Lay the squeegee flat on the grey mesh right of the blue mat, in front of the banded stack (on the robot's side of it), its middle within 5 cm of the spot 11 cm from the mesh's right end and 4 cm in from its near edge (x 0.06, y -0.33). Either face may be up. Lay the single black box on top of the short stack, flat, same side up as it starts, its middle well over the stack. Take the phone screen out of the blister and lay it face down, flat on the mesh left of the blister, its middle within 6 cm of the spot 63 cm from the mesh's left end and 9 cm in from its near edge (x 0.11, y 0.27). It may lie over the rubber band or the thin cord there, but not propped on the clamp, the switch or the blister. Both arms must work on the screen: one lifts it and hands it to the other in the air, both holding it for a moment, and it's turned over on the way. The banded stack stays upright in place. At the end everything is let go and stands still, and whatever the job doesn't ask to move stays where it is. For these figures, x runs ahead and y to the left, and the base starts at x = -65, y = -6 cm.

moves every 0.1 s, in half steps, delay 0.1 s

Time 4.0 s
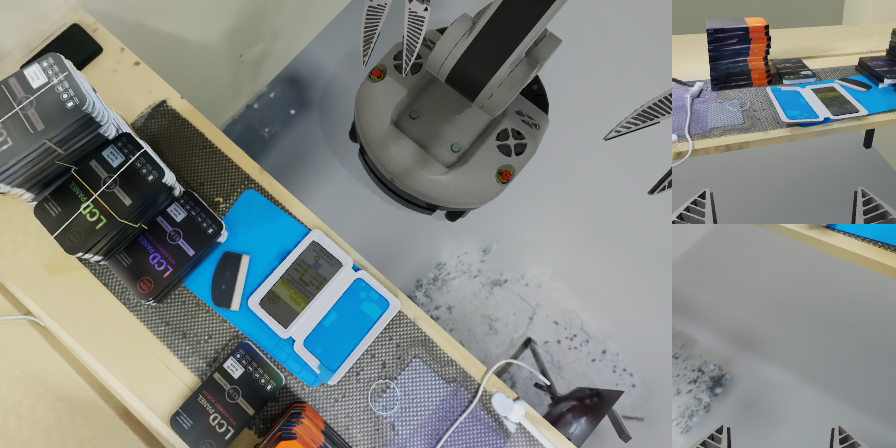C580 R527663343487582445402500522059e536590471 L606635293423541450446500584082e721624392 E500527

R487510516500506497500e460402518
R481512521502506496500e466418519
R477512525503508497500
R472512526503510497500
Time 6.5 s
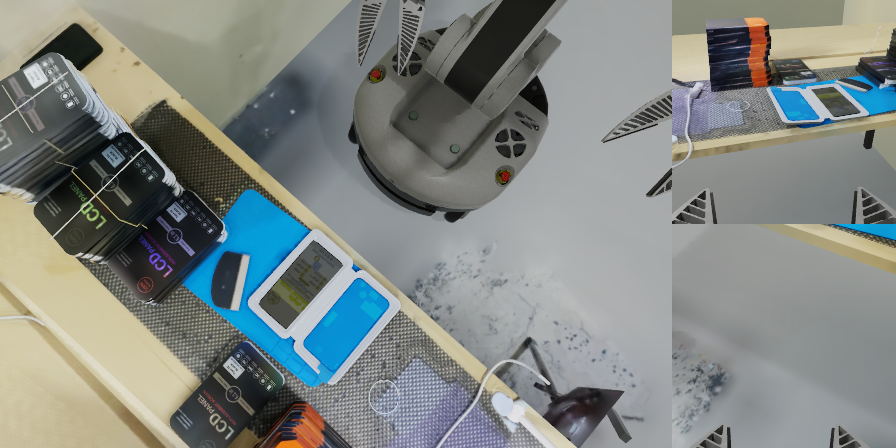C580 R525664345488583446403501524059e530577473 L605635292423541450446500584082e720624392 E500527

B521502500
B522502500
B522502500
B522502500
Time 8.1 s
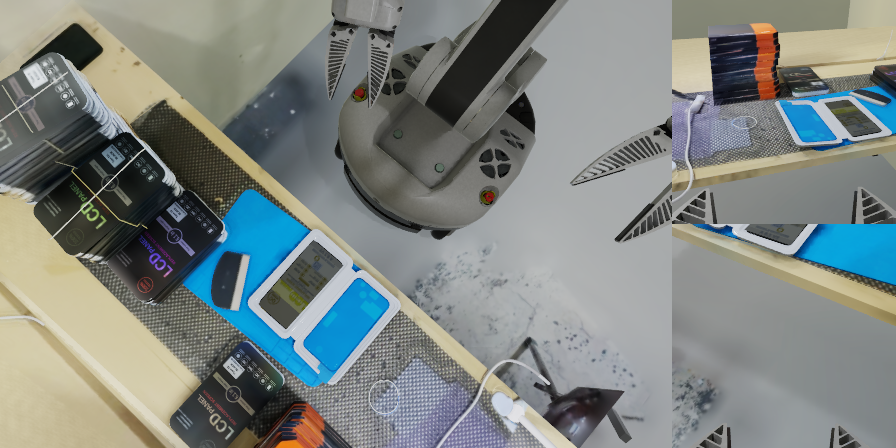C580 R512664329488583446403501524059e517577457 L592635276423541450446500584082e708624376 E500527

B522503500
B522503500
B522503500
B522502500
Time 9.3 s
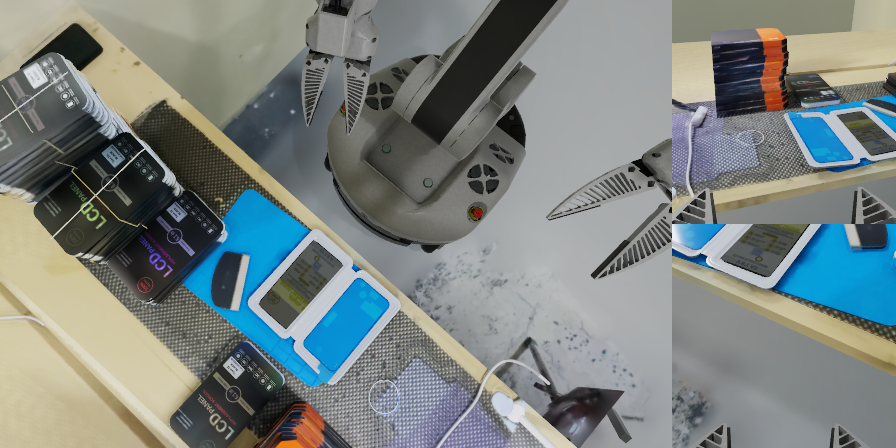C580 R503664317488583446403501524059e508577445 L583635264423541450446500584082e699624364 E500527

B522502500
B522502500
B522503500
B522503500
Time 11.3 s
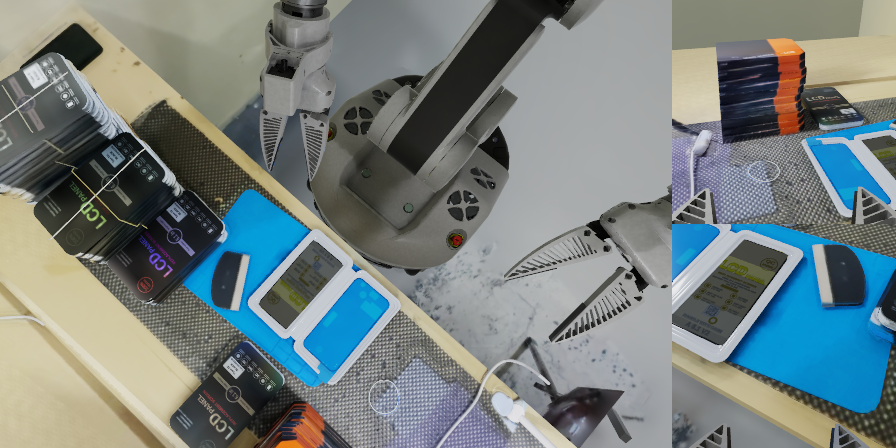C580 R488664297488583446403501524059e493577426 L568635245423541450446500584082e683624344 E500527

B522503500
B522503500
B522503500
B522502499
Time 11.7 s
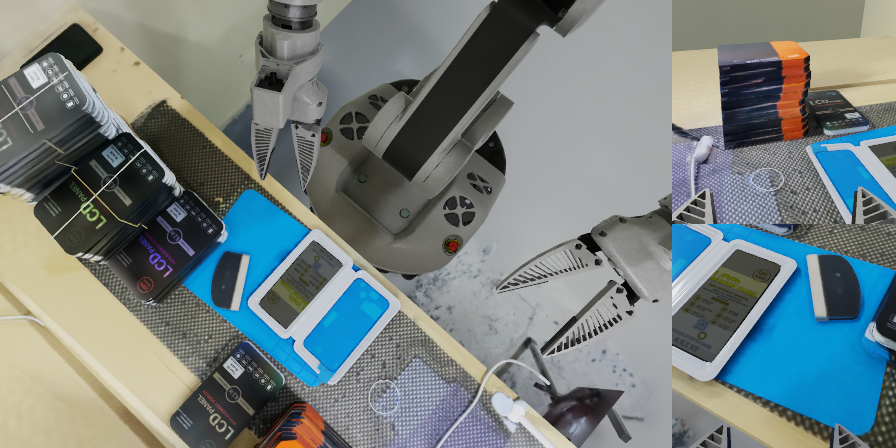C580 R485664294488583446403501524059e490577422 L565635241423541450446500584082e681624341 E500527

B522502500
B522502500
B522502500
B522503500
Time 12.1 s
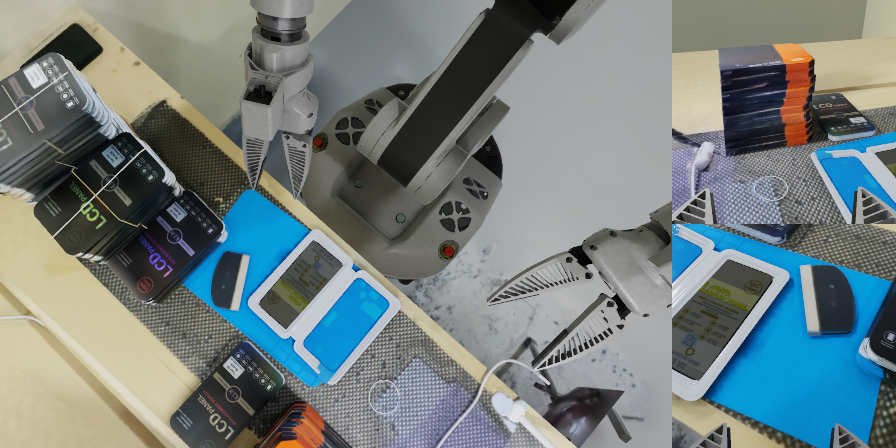C580 R481664290488583446403501524059e486577418 L562635237423541450446500584082e677624337 E500527

B522503500
B522503500
B522503500
B522502500
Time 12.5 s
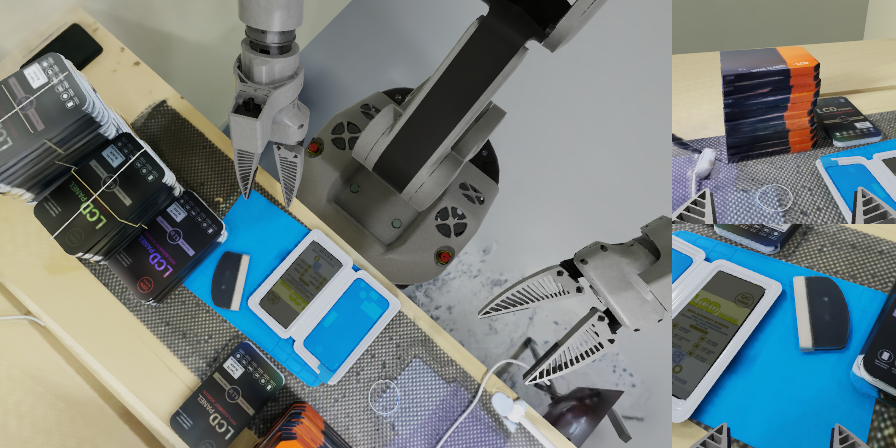C580 R478664286488583446403501524059e483577414 L559635233423541450446500584082e674624333 E500527

B522502500
B522502500
B522502500
B522503500
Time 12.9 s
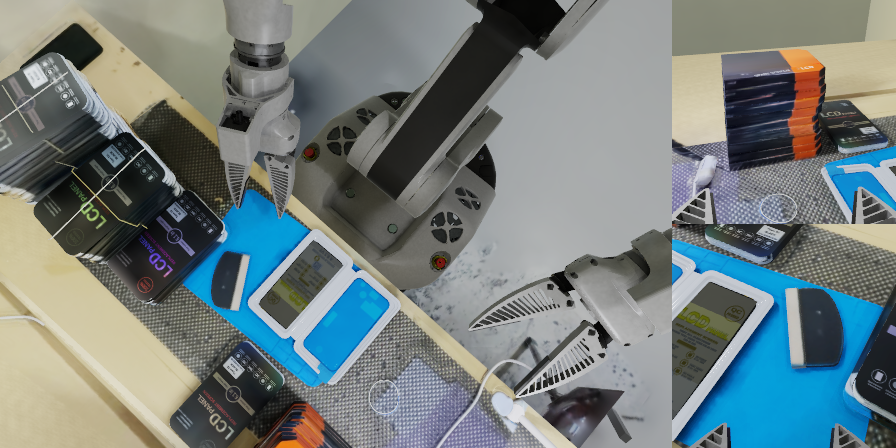C580 R475664282488583446403501524059e480577410 L556635229423541450446500584082e671624329 E500527

B522503500
B522503500
B522503500
B522502500
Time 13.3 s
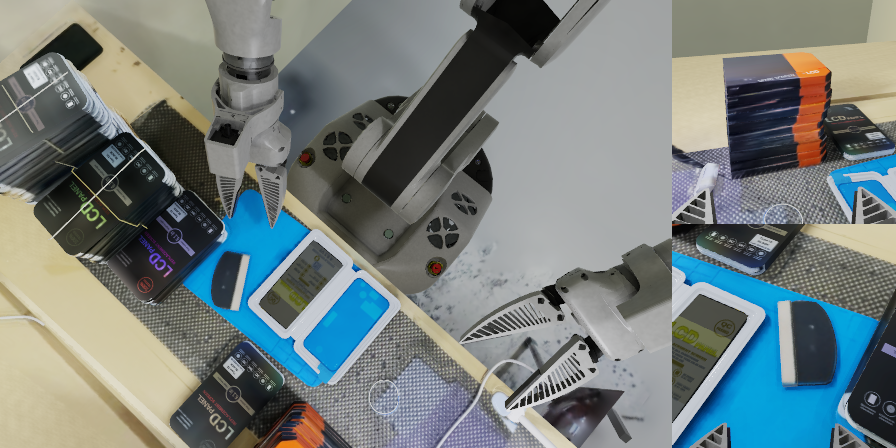C580 R472664278488583446403501524059e477577406 L553635225423541450446500584082e668624325 E500527

B522502500
B522502500
B522503500
B522503500
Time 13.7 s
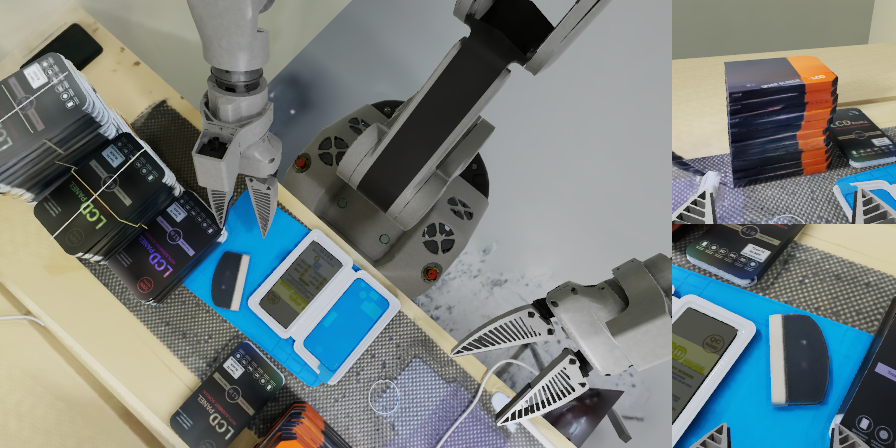C580 R469664274488583446403501524059e474577402 L550635221423541450446500584082e665624321 E500527

B522503500
B522503500
B522502500
B522502500
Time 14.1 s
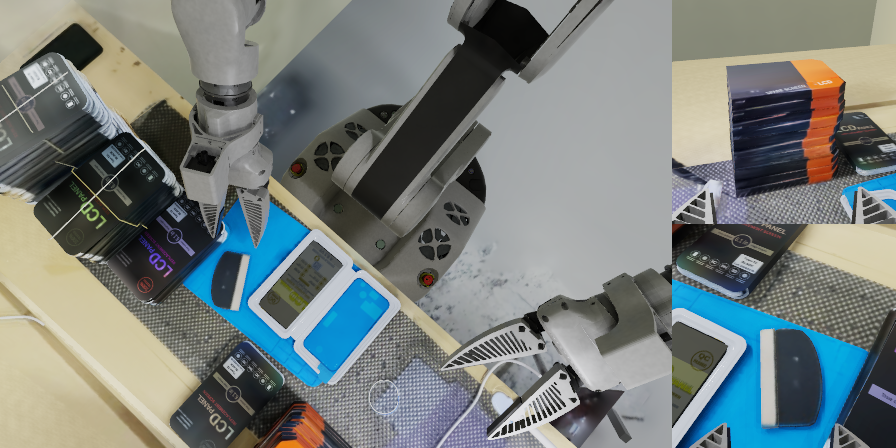C580 R466664270488583446403501524059e471577398 L547635217423541450446500584082e662624317 E500527

B522502500
B517502500
B512502500
B507502500
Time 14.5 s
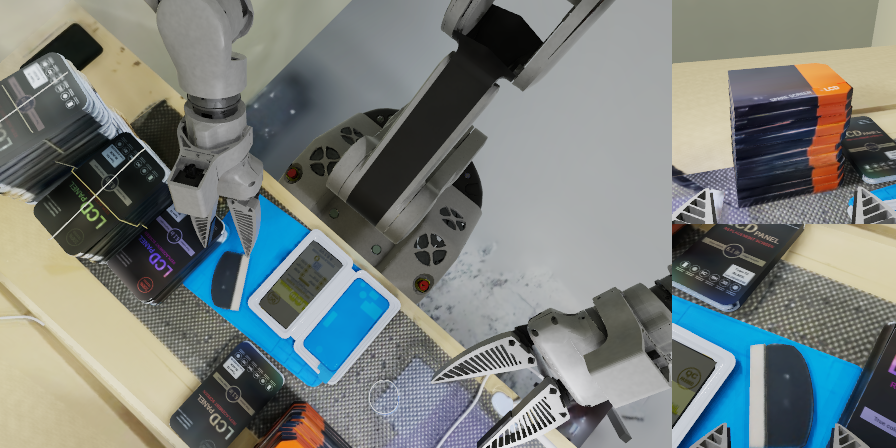C580 R464664266488583446403501524059e469577395 L544635214423541450446500584082e659624314 E500527

hold
hold
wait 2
R495512473500496503500
R491520450500494503500
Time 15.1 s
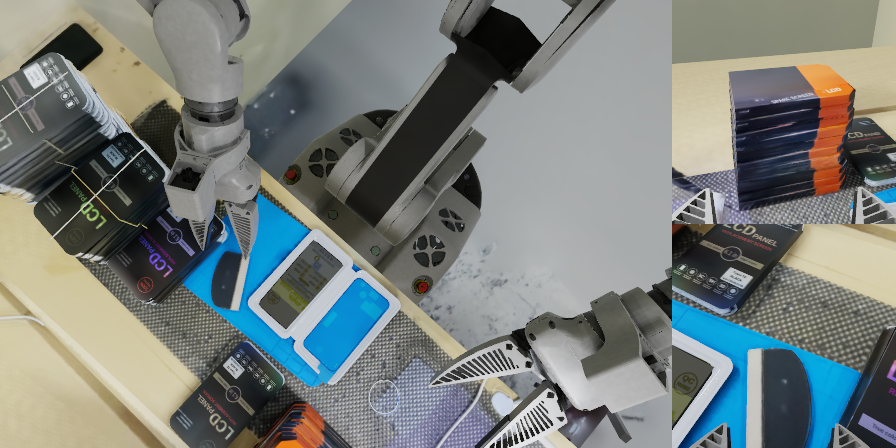C580 R463664264488583445403501524059e468577393 L543635213423541450446500584082e658624312 E500527

R495518460
R497520469500496500500
R495524470
R494524471501496502500
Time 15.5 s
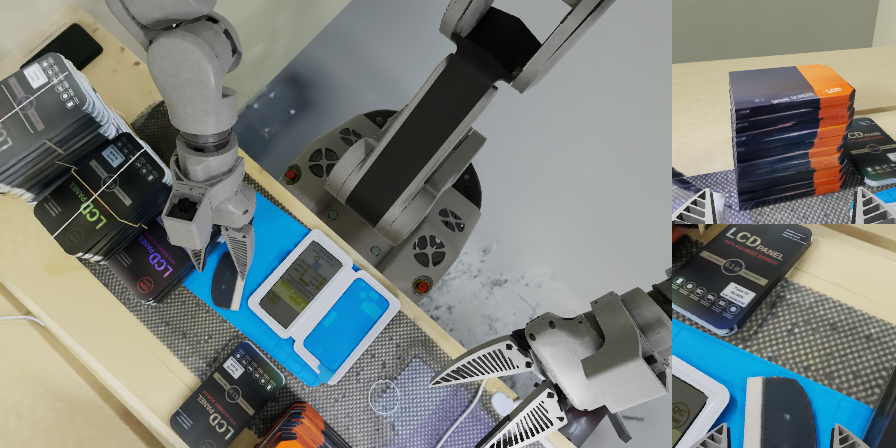C580 R461667256488582445402500521059e470578385 L543635213423541450446500584082e658624312 E500527

R497518479
R498518486
R498518491
R499520493
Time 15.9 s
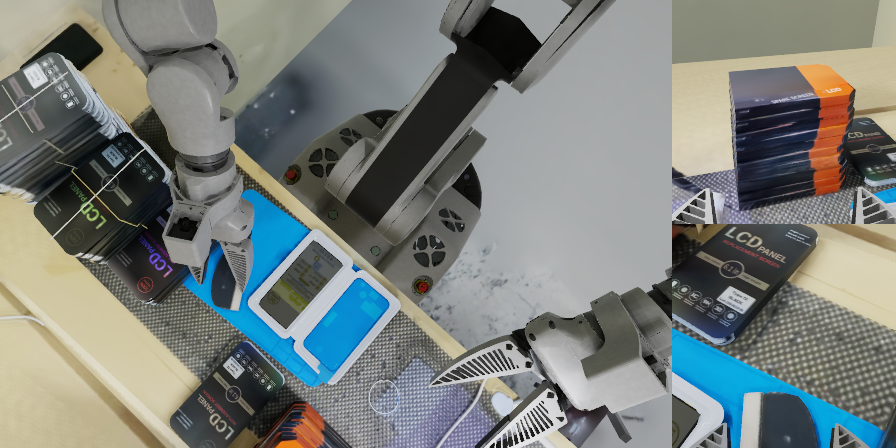C580 R460670252489583445402500519059e471580381 L543635213423541450446500584082e658624312 E500527

R499518496
R499518496
R499516496
R499516496
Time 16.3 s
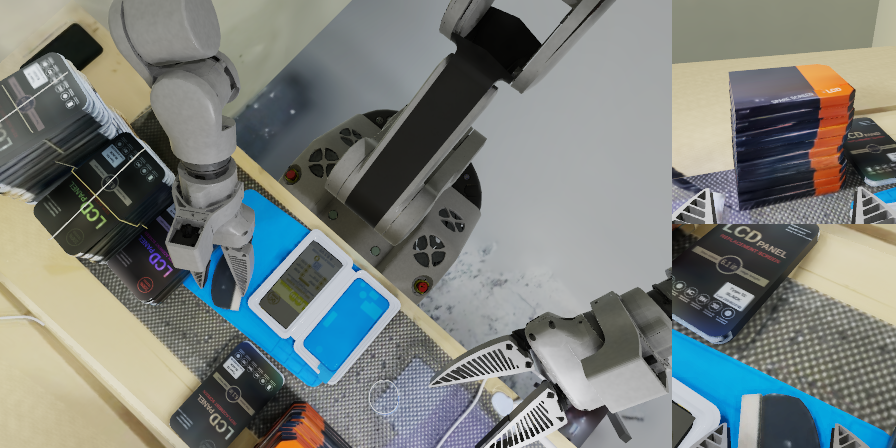C580 R460673251489583445402500519059e472581379 L543635213423541450446500584082e658624312 E500527

R499512498
R498508501
R498506501
R498506501
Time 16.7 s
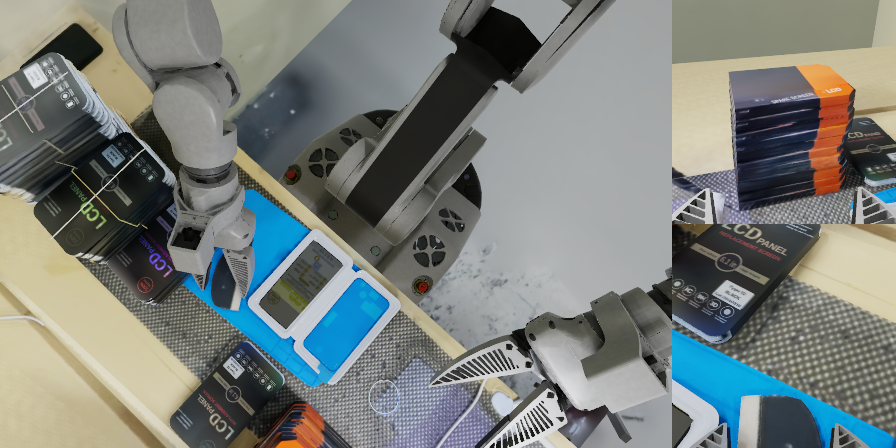C580 R460674250489583445402500519059e473581378 L543635213423541450446500584082e658624312 E500527

hold
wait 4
R500502500
R500506500
R500508500
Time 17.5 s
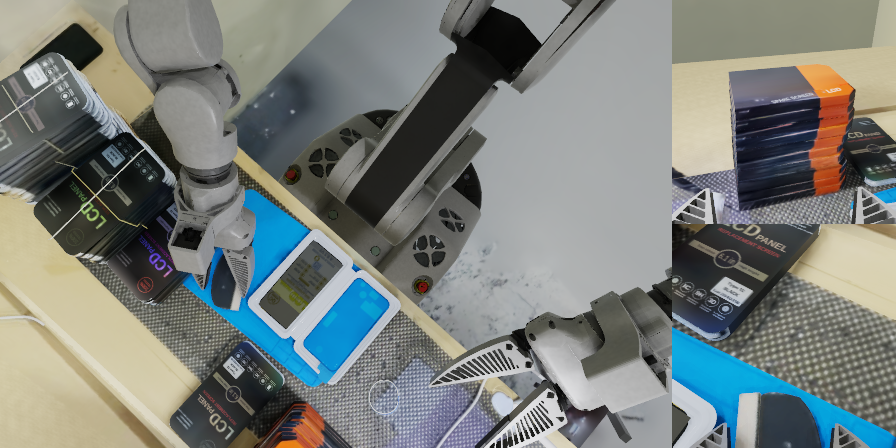C580 R460675250489583445402500519059e473582378 L543635213423541450446500584082e658624312 E500527

R500508500
R501506502
R501506502
R501502504
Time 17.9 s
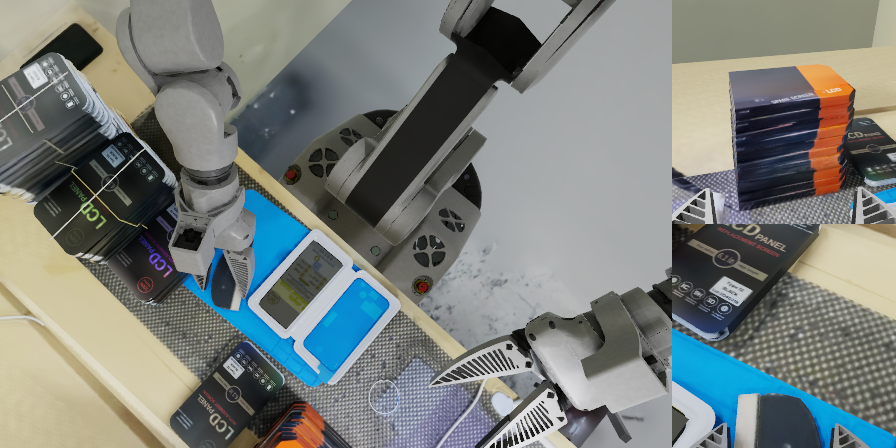C580 R460676250489582444402500519059e473582378 L543635213423541450446500584082e659624312 E500527

R501500504
R501500504
R500500500
hold
hold
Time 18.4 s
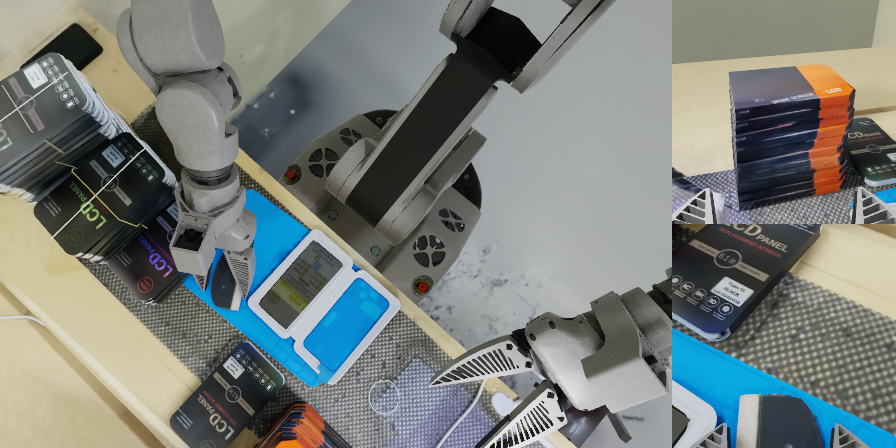C580 R460676250489582444402500519059e473582378 L543635213423541450446500584082e659624312 E500527

R500498503
hold
hold
hold
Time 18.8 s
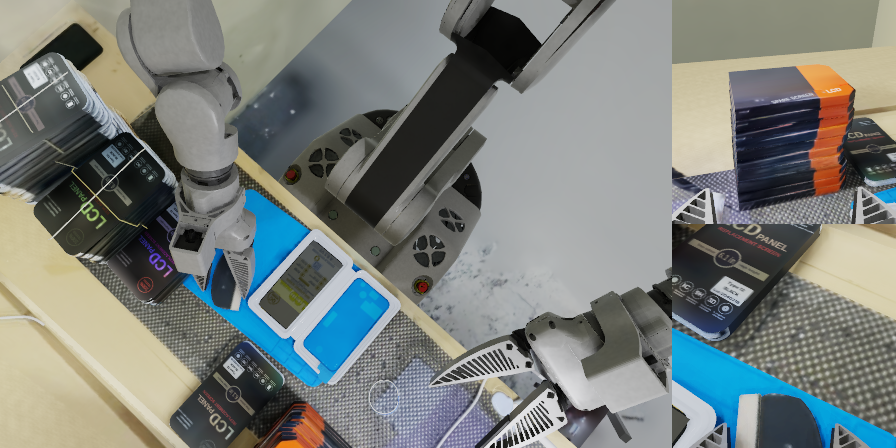C580 R460676250489583445402500519059e473582378 L543635213423541450446500584082e659624312 E500527

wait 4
R500500500498500501493
R500502500498500501493
R500502497499500498486
R499502498500500500486
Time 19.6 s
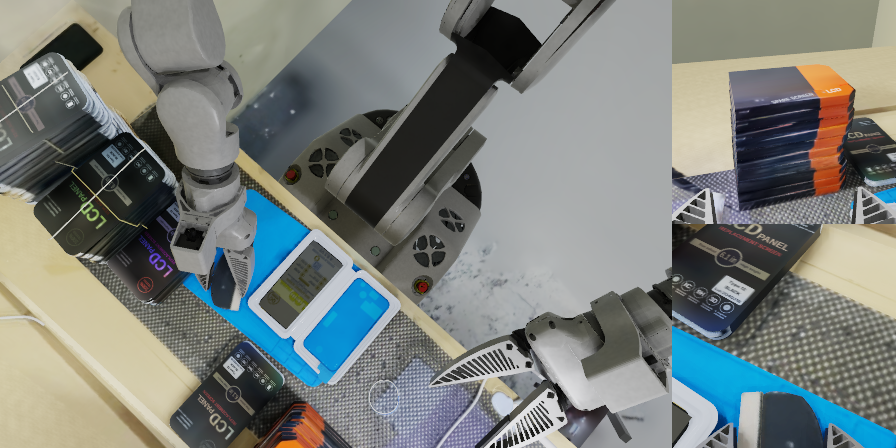C580 R460675250489582445402499519051e473582378 L543635213423541450446500584082e659624312 E500527

R500502500500500500486
R500502500500500500493
R503502500500500500493
R503502500500500500493
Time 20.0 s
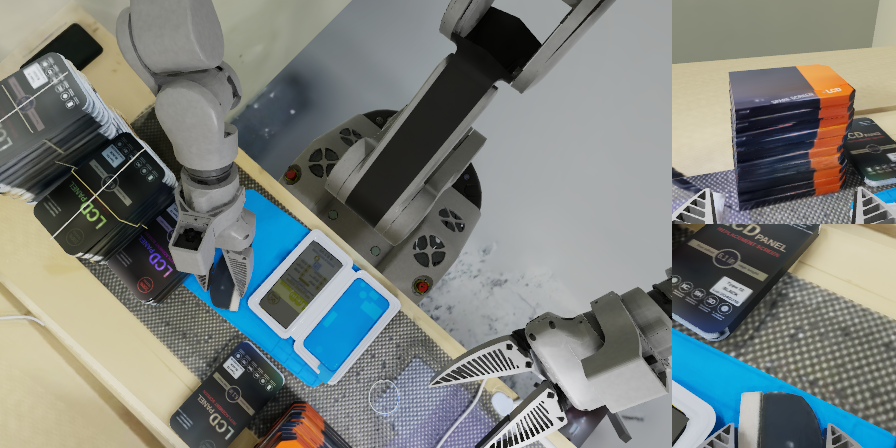C580 R460676250489582444402500519050e473582378 L543635213423541450446500584082e659624312 E500527

R511472506
R519442510
R520420523500496500490
R518416537498492501490
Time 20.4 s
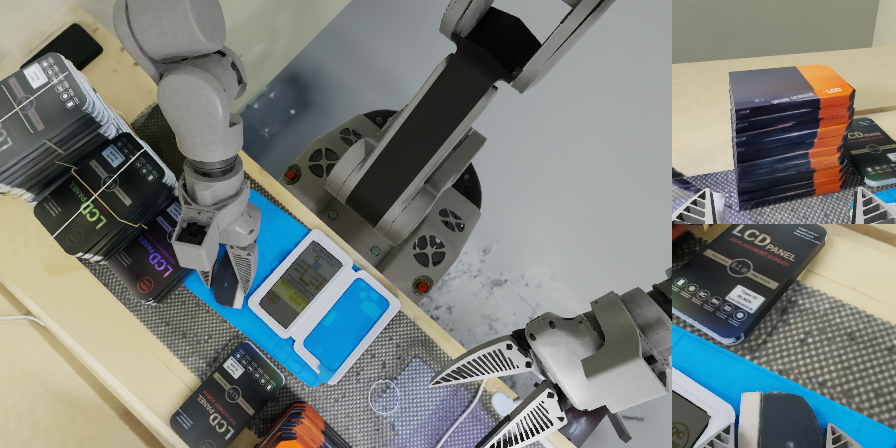C580 R463669252489583445402500519050e471580381 L543635213423541450446500584082e659624312 E500527

R509446556498482501490
R498474568498476504490
R492494570501478504490
R495496571500478503490
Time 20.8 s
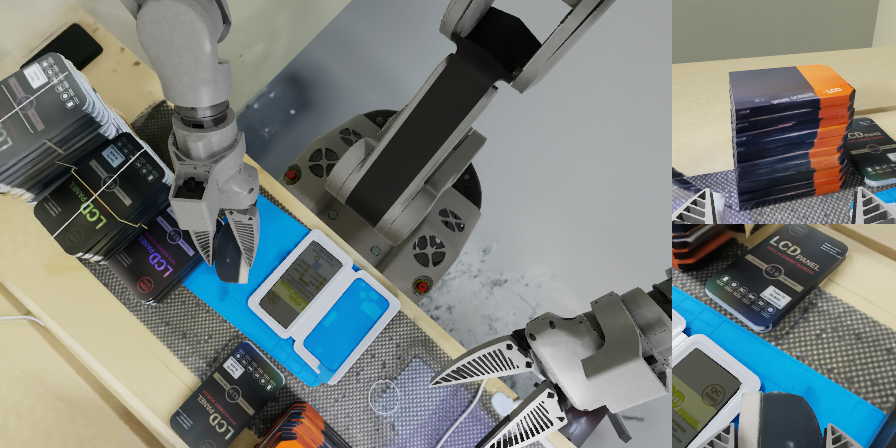C580 R466660262495582443400498505050e467574393 L543635213423541450446500584082e659624312 E500527

R493496575500476503490
R493496572500478503490
R489494567498476504490
R489496570497472503490
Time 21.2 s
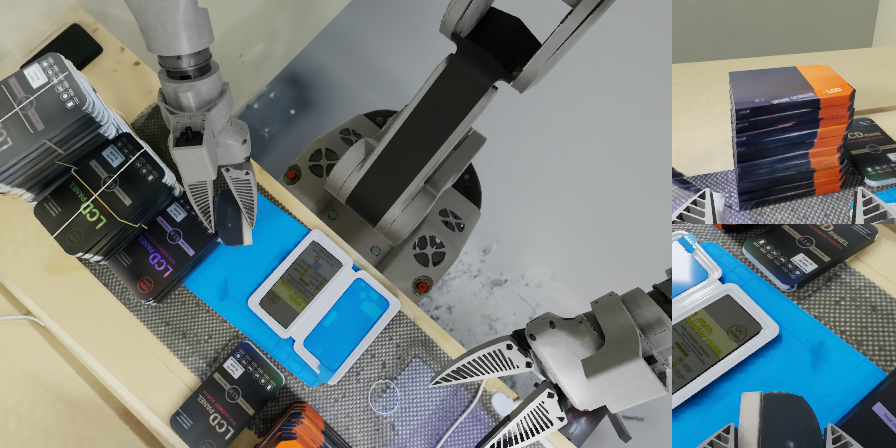C580 R466661275502582443401496490050e466571405 L543635213423541450446500584082e659624312 E500527

R488496560498478501490
R480500557498480501490
R476504561497476503490
R471506562498478504490
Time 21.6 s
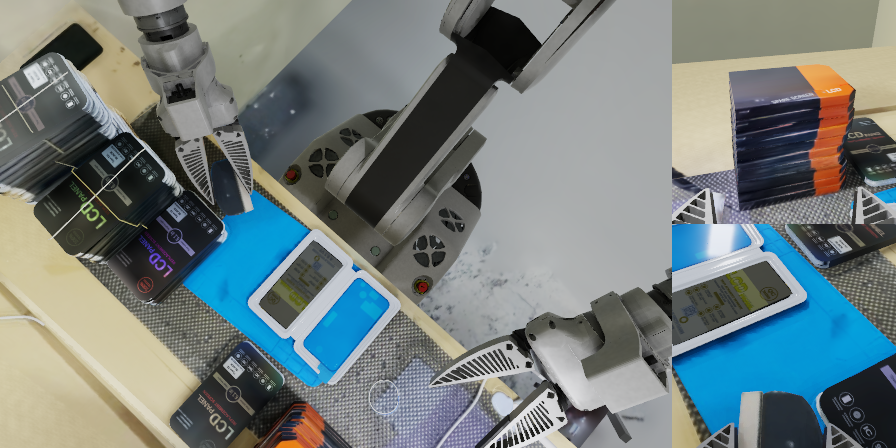C580 R464661289513582444405494469050e468570417 L543635213423541450446500584082e659624312 E500527

R463510558500478503490
R456516556498478501490
R450520556498478501490
R470514536498486501490
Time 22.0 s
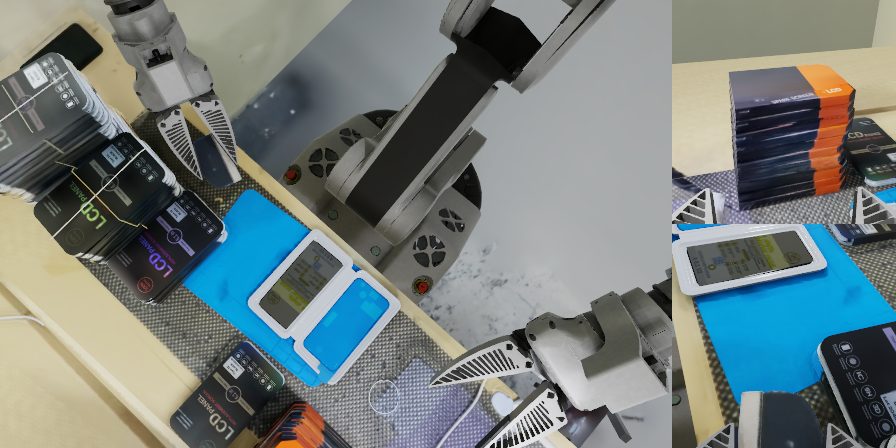C580 R457664301520581446412491454050e470570424 L543635213423541450446500584082e659624312 E500527

R472516532500486503490
R470520536500482503490
R468522536500482503490
R483514520500490500490
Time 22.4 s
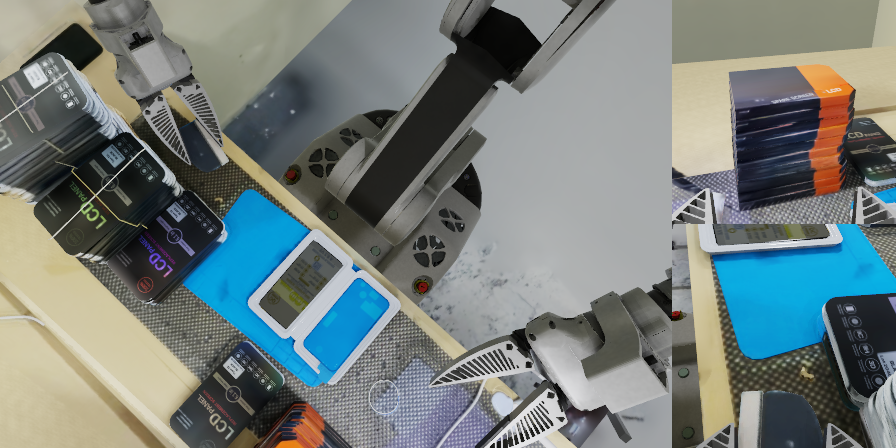C580 R451666307524582448417489445050e470571424 L543635213423541450446500584082e659624312 E500527

R487518509
R488522505500496500490
R490524503
R497516503
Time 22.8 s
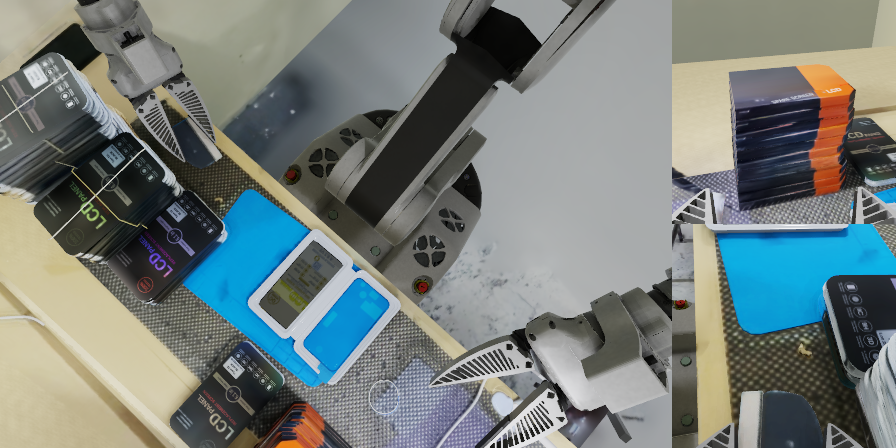C580 R447670310526582448420488441050e470573422 L543635213423541450446500584082e659624312 E500527

R500514500
R499514498
R497514497
R497514497e495498485
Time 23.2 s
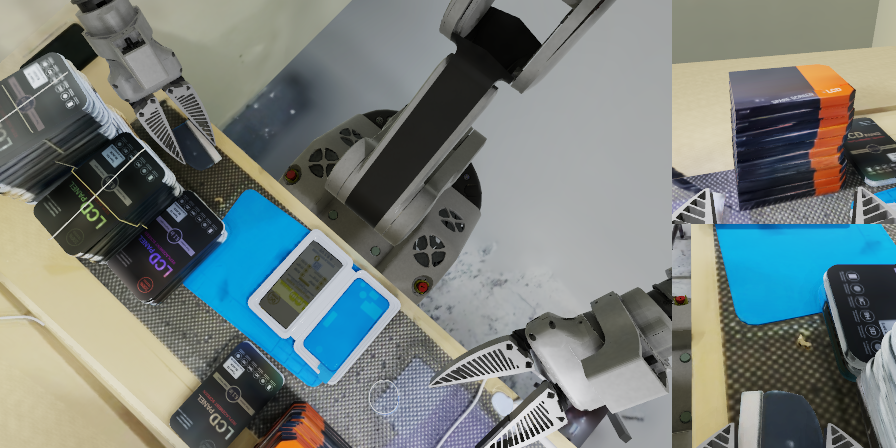C580 R446672310526582449420489441050e470574420 L543635213423541450446500584082e659624312 E500527

R498514494e494496484
R491500484
R493498485
R492498488
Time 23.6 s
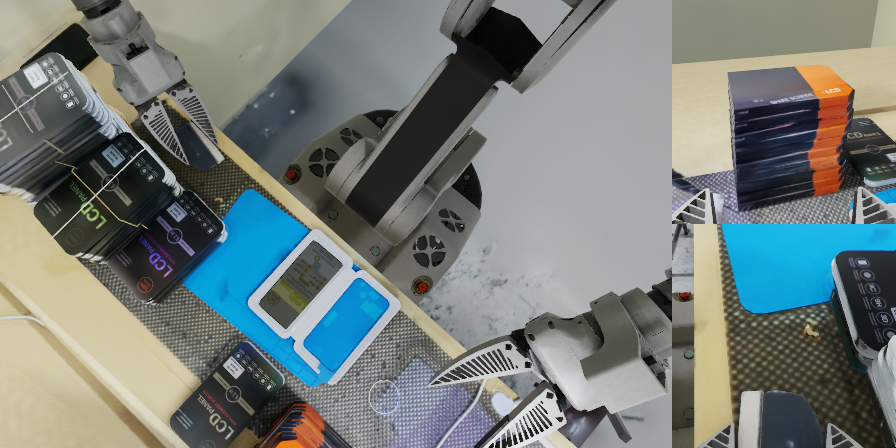C580 R447675310527582450421490440050e469574418 L543635213423541450446500584082e659624312 E500527

R492498491
R492498491
R492498491
R492498491
R492498491
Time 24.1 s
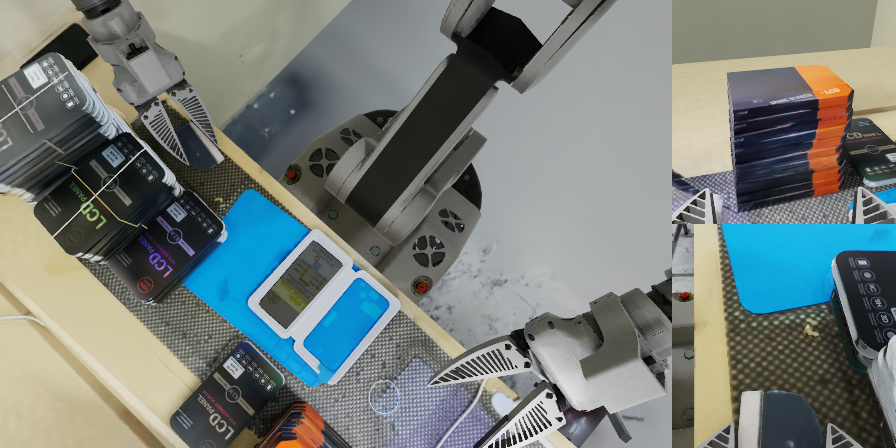C580 R447676310528582450421490440050e470574418 L543635213423541451446500584082e659624312 E500527

R488494492
R495496497
R497496500
R500500500
